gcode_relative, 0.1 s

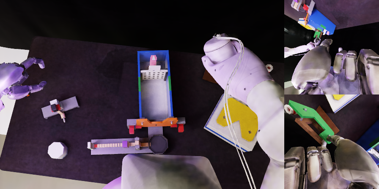R 599 -226 174, -13 -45 -89, -96 29 -1, 5, tips -50 -88 190, -45 -97 190, -28 -77 100, -9 -79 93, 10 -87 83. L 446 394 285, 33 -51 -79, 94 22 26, 42, tips -53 71 198, -51 121 199, -23 75 103, -3 77 97, 16 85 87. Camera 180 48 1045, 29 2 -96, 8 -100 0

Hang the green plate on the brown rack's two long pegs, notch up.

T1 G91 G1 X0.0 Y0.0 Z0.0 A0.0 B0.0 C0.0 S0.0
T2 G91 G1 X0.0 Y0.0 Z0.0 A0.0 B0.0 C0.0 S44.5
